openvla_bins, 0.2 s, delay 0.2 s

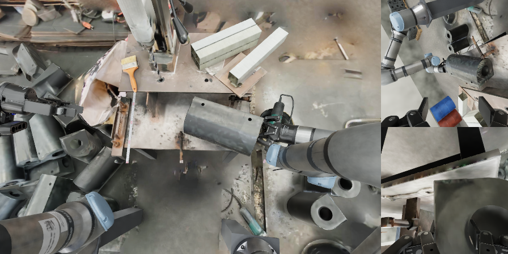R 269 5 828, -77 -16 62, -42 85 -30, 51. L -320 -44 554, 93 20 32, -28 -20 94, 78. Camera 893, -5 -31 -95

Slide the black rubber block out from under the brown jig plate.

128 127 128 128 128 128 26 128 128 128 128 128 128 225
